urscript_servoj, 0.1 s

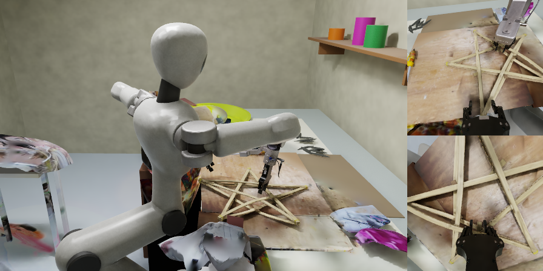R joints 93 8 -123 -60 38 16 63, 451 -22 63, -14 10 -99, 90 43 -8, 32. L joints -60 87 89 -133 -83 35 18, 320 220 110, 43 -31 -85, -57 -82 1, 59. Camera -434 -1036 818, 46 82 -35, 87 -49 0
servoj([1.6234, 0.1359, -2.1470, -1.0392, 0.6667, 0.2809, 1.1034]) # right
rq_move(138) # right
servoj([-1.0452, 1.5107, 1.5618, -2.3237, -1.4553, 0.6171, 0.3095]) # left
rq_move(37) # left

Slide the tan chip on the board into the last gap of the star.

servoj([1.7395, 0.2657, -2.1382, -1.2133, 0.6714, 0.3179, 1.1017]) # right
rq_move(90) # right
rq_move(33) # left
